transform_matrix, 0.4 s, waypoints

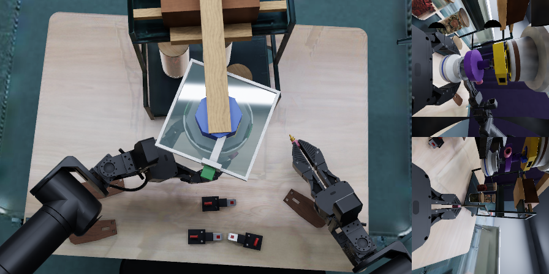R 385 -145 70, 83 48 -30, 50 -86 1, 8. L 373 30 154, 39 -87 -29, -92 -37 -10, 84. Camera 167 53 1206, 20 1 -98, 6 -100 0
right matrix: 0.252 0.504 0.826 0.385 0.156 -0.864 0.479 -0.145 0.955 0.008 -0.296 0.070; gripper: 0.008
left matrix: 0.022 -0.922 0.387 0.373 -0.307 -0.374 -0.875 0.030 0.951 -0.100 -0.291 0.154; gripper: 0.084

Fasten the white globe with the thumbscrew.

right matrix: 0.206 0.678 0.705 0.322 0.207 -0.735 0.646 -0.044 0.956 0.013 -0.292 0.089; gripper: 0.000
left matrix: 0.022 -0.922 0.387 0.373 -0.306 -0.375 -0.875 0.029 0.952 -0.099 -0.291 0.155; gripper: 0.070
